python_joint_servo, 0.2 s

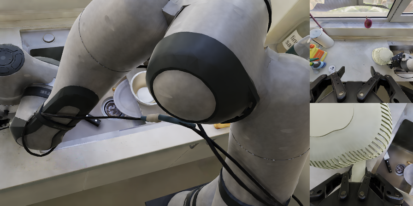R joints 33 28 11 -129 -24 163 37, 396 58 242, 12 7 -99, 45 -89 -1, 48. L joints 7 -63 5 -163 -2 128 11, 351 404 614, 48 -1 -88, -1 -100 1, 89. Camera 4 -8 1073, 37 -37 -85, -31 -92 26
right.servo_j([0.577, 0.490, 0.188, -2.246, -0.416, 2.839, 0.649])
right.gripper.move(0.048)
left.servo_j([0.126, -1.098, 0.079, -2.841, -0.033, 2.229, 0.189])
left.gripper.move(0.089)

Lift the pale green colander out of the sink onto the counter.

right.gripper.move(0.062)
